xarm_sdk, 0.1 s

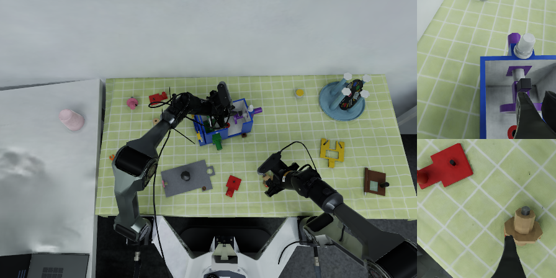R 166 -176 86, 21 21 -96, 69 -72 -1, 43. L 408 -39 132, 18 -72 -67, -97 -25 1, 17. Camera -4 -1 999, 33 5 -94, 0 -100 -6
right.set_servo_cartesian([165.8, -176.2, 86.1, -179.5, -16.9, 43.5])
right.set_gripper_position(363)
left.set_servo_cartesian([408.4, -39.0, 131.8, 179.6, -47.8, -75.0])
left.set_gripper_position(143)

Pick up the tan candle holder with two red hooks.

right.set_servo_cartesian([168.3, -174.4, 84.1, -180.1, -17.2, 44.1])
right.set_gripper_position(370)
left.set_servo_cartesian([408.3, -38.9, 131.7, 179.6, -47.8, -75.1])
left.set_gripper_position(141)
